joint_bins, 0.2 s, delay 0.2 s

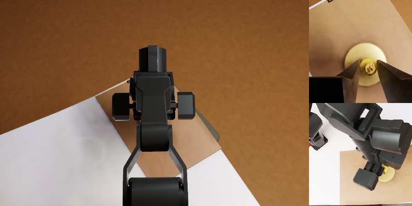R joints 19 78 41 -31 1 0, 273 92 49, 37 12 -92, 32 -95 1, 21. Camera -182 -59 856, 50 16 -85, 31 -95 0

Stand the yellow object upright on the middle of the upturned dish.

129 131 125 133 128 129 45
